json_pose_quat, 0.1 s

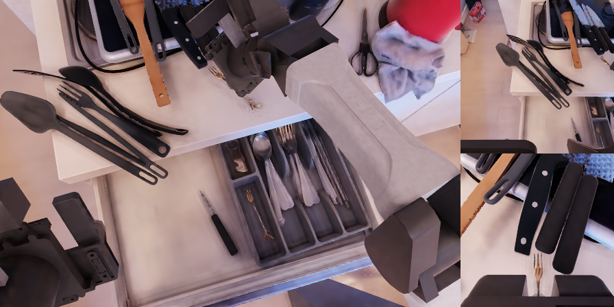R 564 -39 210, 45 35 -82, 55 -83 -6, 3. L 335 218 395, 71 3 -70, 4 -100 0, 74. Camera 287 39 792, 25 -6 -97, -25 -97 0
{"right": {"position": [0.564, -0.039, 0.210], "rotation": [0.113, -0.917, -0.265, -0.276], "gripper": 0.003}, "left": {"position": [0.335, 0.218, 0.395], "rotation": [0.010, -0.922, -0.017, -0.388], "gripper": 0.074}}

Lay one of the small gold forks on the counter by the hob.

{"right": {"position": [0.560, -0.039, 0.194], "rotation": [0.115, -0.922, -0.264, -0.260], "gripper": 0.018}, "left": {"rotation": [0.010, -0.922, -0.017, -0.387]}}
